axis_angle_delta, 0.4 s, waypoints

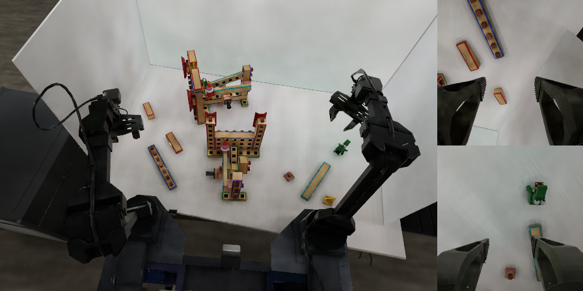R 397 -390 188, 0 0 -100, -72 -70 0, 52. L 230 361 263, 19 5 -98, -28 96 0, 55. Camera -197 31 996, 50 3 -87, 7 -100 1

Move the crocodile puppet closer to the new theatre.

right position: -0.8 -4.4 -0.8; rotation: 0.02 -0.48 -0.88 4.0; gripper: 5.1
left position: 0.4 0.1 0.2; rotation: 0.07 -0.75 0.65 0.5
